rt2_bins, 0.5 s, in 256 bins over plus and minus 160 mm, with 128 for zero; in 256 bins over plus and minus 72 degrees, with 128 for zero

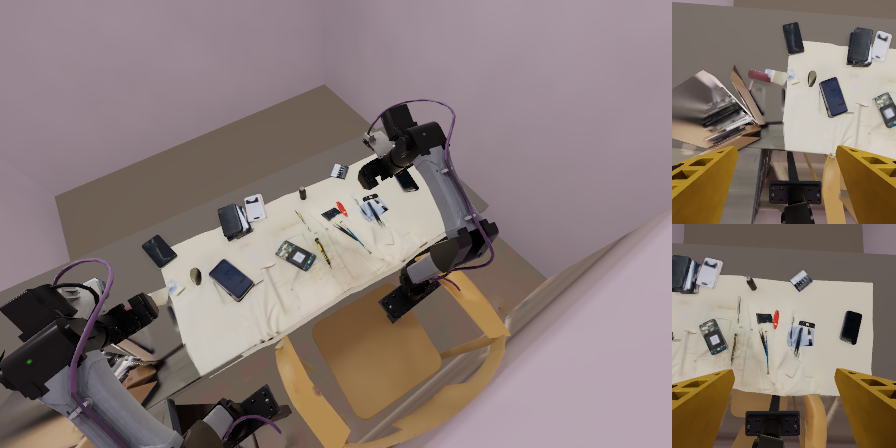R 283 -358 304, 46 -1 -89, 1 -100 1, 93. L 271 357 310, 47 0 -88, 2 -100 1, 93. Camera -105 67 939, 43 -30 -85, -58 -82 0

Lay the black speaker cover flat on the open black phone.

0 188 89 36 131 154 117 0 128 128 128 128 128 128 0
